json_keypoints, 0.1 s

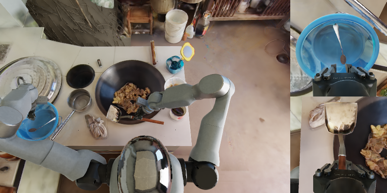R 352 90 77, -4 49 -87, 97 -20 -15, 19. L 316 713 194, -12 40 -91, -96 -28 0, 25. Camera -12 -9 1210, 42 2 -91, 0 -100 -2
{"right": {"points": [356.4, 31.2, 181.2, 332.9, 94.3, 80.0, 371.1, 86.4, 73.9]}, "left": {"points": [330.3, 664.9, 303.2, 294.5, 706.9, 194.3, 338.1, 719.5, 194.2]}}

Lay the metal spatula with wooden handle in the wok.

{"right": {"points": [385.9, 55.7, 175.3, 371.2, 117.7, 73.1, 390.3, 113.1, 69.5]}, "left": {"points": [330.5, 665.0, 303.3, 294.8, 707.0, 194.3, 338.3, 719.5, 194.3]}}
